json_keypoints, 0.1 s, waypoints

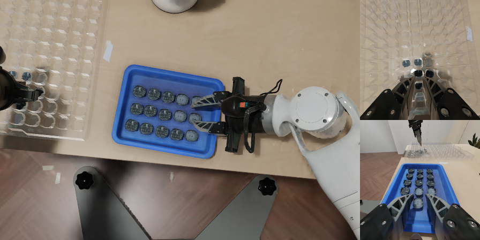R 460 -26 42, 6 82 -57, 100 -8 0, 33. L 493 346 50, 27 -4 -96, -12 -99 0, 14. Camera 296 19 869, 18 -1 -98, 5 -100 2
{"right": {"points": [452.1, -124.3, 111.1, 433.6, -24.2, 42.4, 486.1, -28.2, 42.6]}, "left": {"points": [460.3, 350.4, 165.4, 490.6, 329.2, 49.9, 494.7, 363.0, 49.8]}}

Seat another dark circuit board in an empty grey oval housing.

{"right": {"points": [451.9, -123.8, 111.1, 433.5, -23.8, 42.3, 485.0, -27.6, 42.4]}, "left": {"points": [460.1, 353.0, 164.6, 490.1, 331.3, 49.1, 494.3, 366.3, 49.0]}}
